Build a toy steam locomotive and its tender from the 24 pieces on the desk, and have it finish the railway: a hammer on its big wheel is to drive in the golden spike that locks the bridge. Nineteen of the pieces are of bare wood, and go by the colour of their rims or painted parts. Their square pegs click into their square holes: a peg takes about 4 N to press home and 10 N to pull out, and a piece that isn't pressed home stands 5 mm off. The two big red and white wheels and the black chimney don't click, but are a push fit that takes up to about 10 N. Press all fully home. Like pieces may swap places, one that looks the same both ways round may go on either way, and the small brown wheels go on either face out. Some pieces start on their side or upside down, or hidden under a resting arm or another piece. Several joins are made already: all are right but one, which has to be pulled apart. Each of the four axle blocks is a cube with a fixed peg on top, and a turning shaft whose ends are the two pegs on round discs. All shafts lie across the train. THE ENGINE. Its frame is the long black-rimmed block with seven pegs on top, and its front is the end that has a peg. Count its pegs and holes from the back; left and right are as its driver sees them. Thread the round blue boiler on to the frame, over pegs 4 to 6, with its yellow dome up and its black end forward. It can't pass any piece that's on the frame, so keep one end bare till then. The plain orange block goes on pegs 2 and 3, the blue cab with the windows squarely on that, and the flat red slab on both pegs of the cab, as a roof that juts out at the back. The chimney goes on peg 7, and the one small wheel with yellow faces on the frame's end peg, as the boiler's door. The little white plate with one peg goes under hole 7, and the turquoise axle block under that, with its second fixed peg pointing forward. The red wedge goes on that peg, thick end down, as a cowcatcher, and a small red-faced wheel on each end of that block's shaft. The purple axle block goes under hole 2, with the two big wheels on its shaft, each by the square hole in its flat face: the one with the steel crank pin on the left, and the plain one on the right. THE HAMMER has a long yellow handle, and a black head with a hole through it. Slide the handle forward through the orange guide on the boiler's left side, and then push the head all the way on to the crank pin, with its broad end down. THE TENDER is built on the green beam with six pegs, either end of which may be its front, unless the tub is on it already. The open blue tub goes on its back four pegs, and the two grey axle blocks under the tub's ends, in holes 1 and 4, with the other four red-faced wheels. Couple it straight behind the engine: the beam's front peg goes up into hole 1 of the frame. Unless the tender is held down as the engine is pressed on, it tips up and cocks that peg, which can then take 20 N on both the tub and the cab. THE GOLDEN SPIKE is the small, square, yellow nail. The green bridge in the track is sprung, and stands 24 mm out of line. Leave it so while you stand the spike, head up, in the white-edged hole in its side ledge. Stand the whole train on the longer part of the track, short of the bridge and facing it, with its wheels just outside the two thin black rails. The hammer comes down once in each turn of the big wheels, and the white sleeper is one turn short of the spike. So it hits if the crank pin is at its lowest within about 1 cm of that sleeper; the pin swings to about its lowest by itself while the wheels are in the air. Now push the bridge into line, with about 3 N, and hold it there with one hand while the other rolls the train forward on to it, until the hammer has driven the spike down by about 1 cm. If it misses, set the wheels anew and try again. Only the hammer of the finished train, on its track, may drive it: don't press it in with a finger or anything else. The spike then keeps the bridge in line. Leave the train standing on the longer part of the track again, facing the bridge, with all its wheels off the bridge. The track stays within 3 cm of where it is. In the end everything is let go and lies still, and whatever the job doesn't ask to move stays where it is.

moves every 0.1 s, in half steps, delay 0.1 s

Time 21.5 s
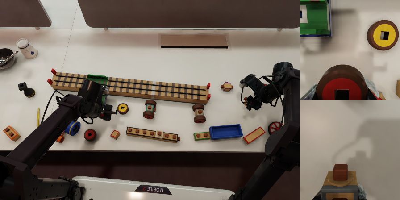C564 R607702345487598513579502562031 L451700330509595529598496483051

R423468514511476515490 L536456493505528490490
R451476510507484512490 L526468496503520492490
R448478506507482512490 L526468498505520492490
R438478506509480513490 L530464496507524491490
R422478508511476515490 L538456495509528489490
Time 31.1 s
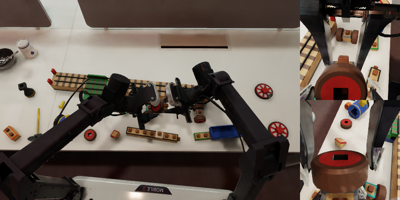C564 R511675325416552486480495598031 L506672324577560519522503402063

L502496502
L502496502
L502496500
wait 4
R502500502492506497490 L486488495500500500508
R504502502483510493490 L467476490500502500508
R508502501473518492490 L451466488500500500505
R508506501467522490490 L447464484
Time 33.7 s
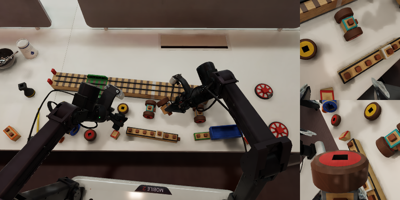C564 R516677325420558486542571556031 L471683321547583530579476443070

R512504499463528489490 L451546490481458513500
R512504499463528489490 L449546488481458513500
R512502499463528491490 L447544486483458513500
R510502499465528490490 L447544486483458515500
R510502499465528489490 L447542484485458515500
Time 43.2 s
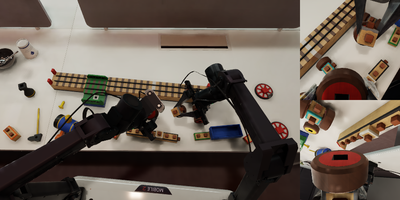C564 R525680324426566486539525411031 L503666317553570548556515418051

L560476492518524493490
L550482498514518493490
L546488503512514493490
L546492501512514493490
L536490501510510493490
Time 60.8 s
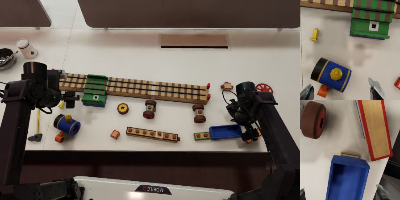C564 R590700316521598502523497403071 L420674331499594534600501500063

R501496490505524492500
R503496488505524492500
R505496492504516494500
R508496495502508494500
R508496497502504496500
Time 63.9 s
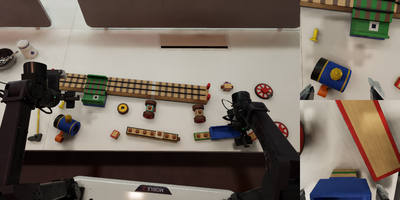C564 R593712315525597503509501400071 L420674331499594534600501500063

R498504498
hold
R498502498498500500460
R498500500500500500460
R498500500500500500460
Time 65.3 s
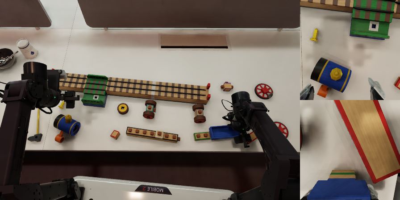C564 R593712314525597501509499400052 L420674331499594534600501500063

R500440504
R502432506
R512420523500502500490
R521412543500504500490
R535422562500508498490
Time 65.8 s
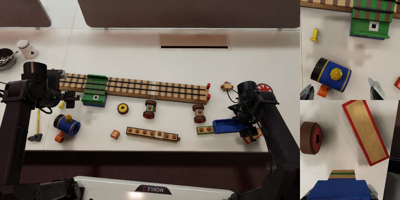C564 R594696319525597503508501400052 L420674331499594534600501500063

R541440565498508498490
R545468563498508498490
R542488553498508498490
R528500532
R520514523
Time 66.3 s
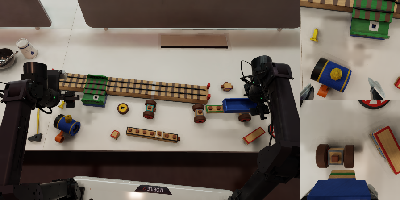C564 R603687334526597501501501400052 L420674331499594534600501500063

R516520521
R516524523500502498490
R513516519
R511512511
R507512508
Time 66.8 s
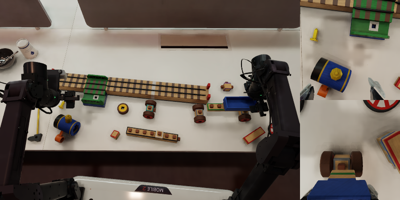C564 R606692337526597499500499400052 L420674331499594534600501500063

R506514506
R504516504
R504516504
R504516504
R504510506
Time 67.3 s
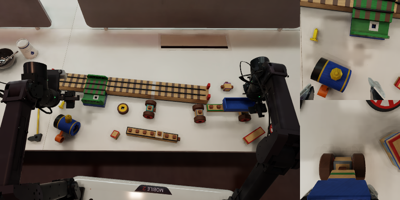C564 R606695338526597499500499400052 L420674331499594534600501500063

R504504504
R504500504
R504500502
R504500502
R504500502
R504500502
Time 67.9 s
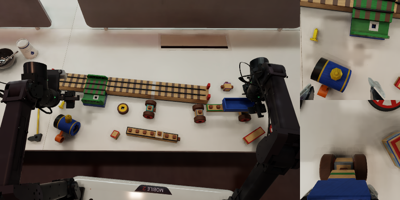C564 R606696338526597500500500400052 L420674331499594534600501500063

hold
hold
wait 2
R500506500
R502512500
R502512500502500502490
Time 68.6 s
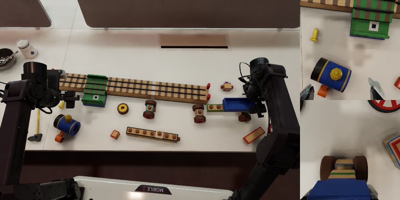C564 R606697338527596500500500400052 L420674331499594534600501500063

R502506500
hold
R496496502
R496494502
R496494502
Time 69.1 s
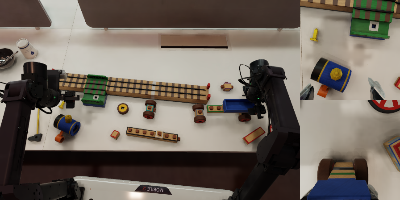C564 R607699338527596500500500400052 L420674331499594534600501500063

R496496502
R496496500
hold
hold
hold
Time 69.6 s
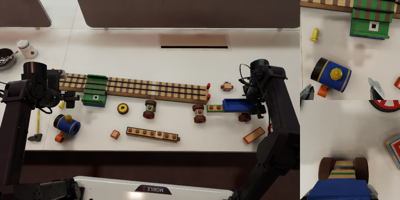C564 R607698338526597501500501400052 L420674331499594534600501500063

hold
R500502500
R500506500
R500508500
R500510502
R500514502
R500516502
R496526496496500502490
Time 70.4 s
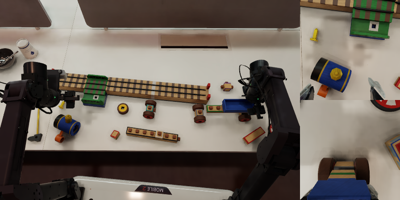C564 R607700338526597501500501400052 L420674331499594534600501500063

R494532494494500504490
R496526496494500504490
R494526494494500504490
R489530491492500507490
R489526493492500507490
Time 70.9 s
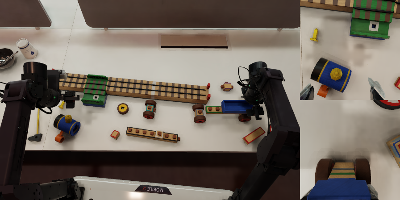C564 R606702338525597500500500400052 L420674331499594534600501500063

R491522493492500505490
R498508496498500502490
R504494502502502498490
R504496502
hold
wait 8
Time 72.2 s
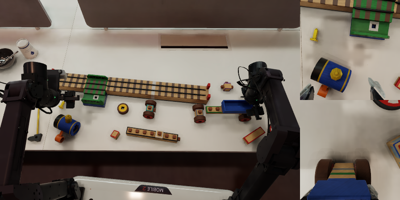C564 R607702338526597500500500400052 L420674331499594534600501500063

R500480500
R500458500
R504452500500496496490
R506458498500492494490
R516476499501484486490
R524484504503476480490
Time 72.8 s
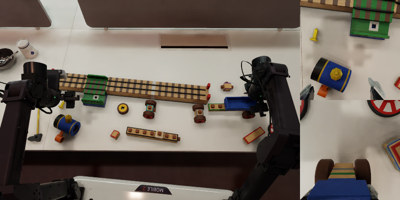C564 R608693339529596502504501400052 L420674331499594534600501500063

R531496510504472474490
R531504514504470472490
R525512512504476476490
R521514513505482482490
R513508509503488488490
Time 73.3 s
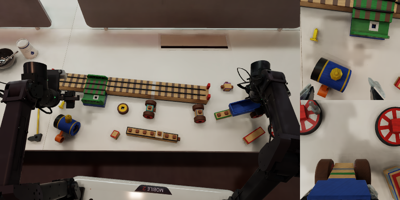C564 R614695340543590509521500402052 L420674331499594534600501500063

R509508507504494494490
R504508504
R502512504
R502512504
R504512504
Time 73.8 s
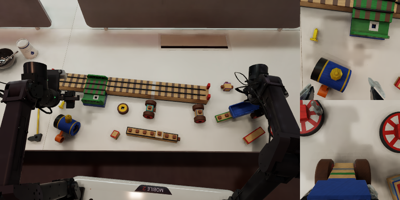C564 R614699340545588512525500403052 L420674331499594534600501500063

R502514502
R502510502
R502504504
R502500504
hold
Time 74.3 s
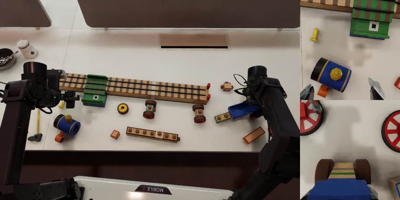C564 R614701340545588512525500403052 L420674331499594534600501500063

hold
hold
hold
hold
R502500500500500498518
R502500500500500500518
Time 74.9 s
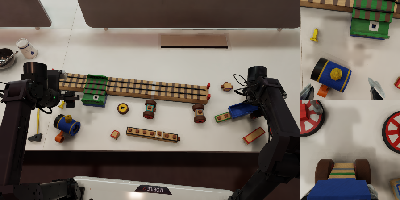C564 R615701341546588513525501403052 L420674331499594534600501500063

R500500500500500500515
hold
hold
hold
hold
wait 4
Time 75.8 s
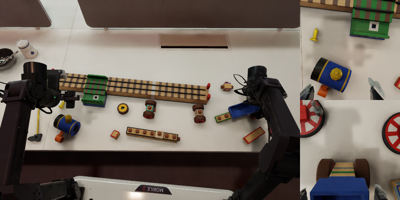C564 R615701341546588513525501403068 L420674331499594534600501500063

R490482497
R479462493
R471444492500498500500
R469438490500498500500
R473450488492488499500
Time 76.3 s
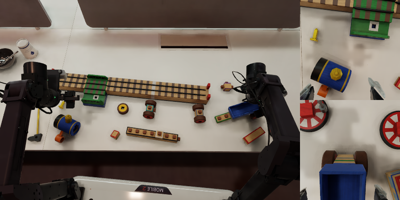C564 R610692340545588513528500404068 L420674331499594534600501500063

R477462488486478497500
R481474489482470495500
R483480491480464495500
R487486493480460495500
R488490495480460495500
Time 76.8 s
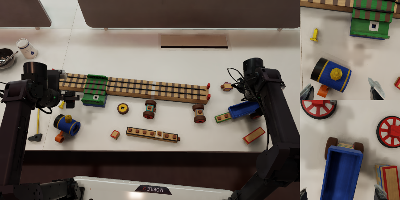C564 R605687338544589512545489411068 L420674331499594534600501500063

R490492497480460495500
R488494497480458497500
R490496497480458497500
R490496499480458497500
R492498499482458497500
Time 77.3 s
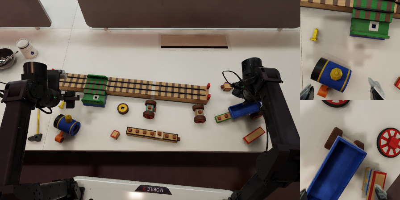C564 R603686337542590511569475432068 L420674331499594534600501500063

R492500501482458497500
R492502499482458497500
R492502499482458497500
R492504499480458497500
R492504499480458497500
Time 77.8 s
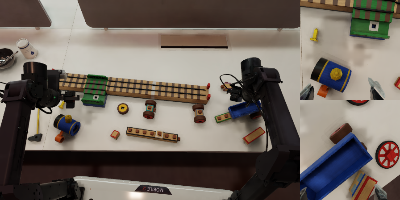C564 R601687337540591511586467461068 L420674331499594534600501500063

R492504499480458497500
R492504501482458499500
R492506501482458499500
R492508503482456499500
R492508501482456497500
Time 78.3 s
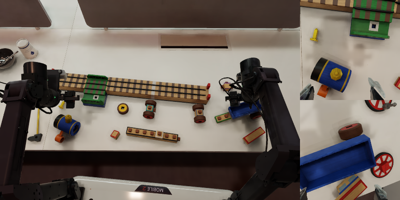C564 R600687336538592511593463495068 L420674331499594534600501500063

R492510501482456497500
R492510501482458499500
R492510503482458499500
R492510501482456499500
R492512501482456499500
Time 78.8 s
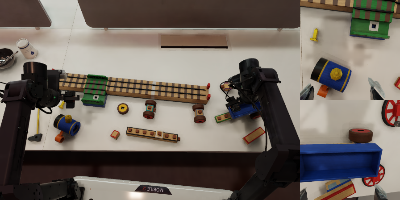C564 R598688336535593510588463530068 L420674331499594534600501500063

R492512501482456499500
R492512501484456499500
R492512501484456499500
R492510501484456499500
R492508501484456499500
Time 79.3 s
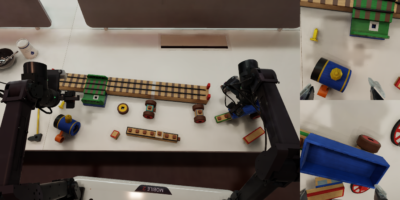C564 R597690336533594510572468561068 L420674331499594534600501500063

R490510501484456499500
R490510501484456499500
R490512501484456499500
R492512501484456501500
R492512499484456501500
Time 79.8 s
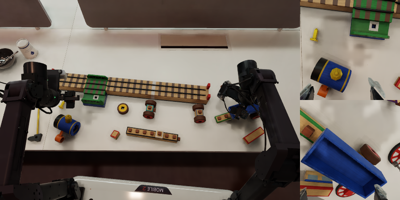C564 R595691335531595509548476585068 L420674331499594534600501500063

R490512499484456501500
R490512499484456499500
R490510499484456499500
R490510499484454501500
R490510497484454501500
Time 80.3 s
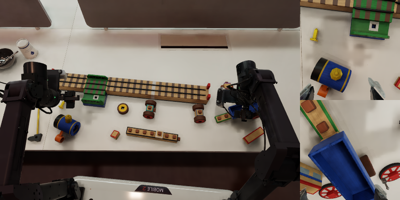C564 R594692335528596509517486598068 L420674331499594534600501500063

R490510495484454501500
R492508495484456501500
R490506495486458501500
R490506497488464501500
R492504497490470501500
